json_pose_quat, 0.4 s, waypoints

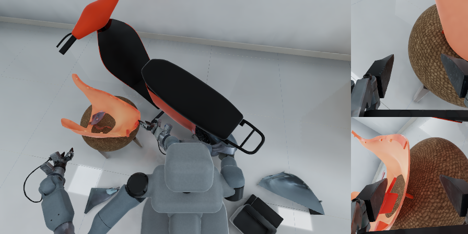R 454 282 476, 65 72 -25, 30 -54 -79, 67. L 247 754 471, 79 24 -56, 41 -89 19, 58. Camera -104 29 1587, 47 2 -88, 0 -100 -2
{"right": {"position": [0.454, 0.282, 0.476], "rotation": [0.479, -0.788, 0.045, -0.384], "gripper": 0.067}, "left": {"position": [0.247, 0.754, 0.471], "rotation": [0.014, -0.852, -0.233, -0.468], "gripper": 0.058}}

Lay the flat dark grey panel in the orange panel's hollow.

{"right": {"position": [0.448, 0.279, 0.473], "rotation": [0.479, -0.789, 0.045, -0.383], "gripper": 0.070}, "left": {"position": [0.169, 0.702, 0.397], "rotation": [0.129, -0.875, -0.106, -0.454], "gripper": 0.064}}
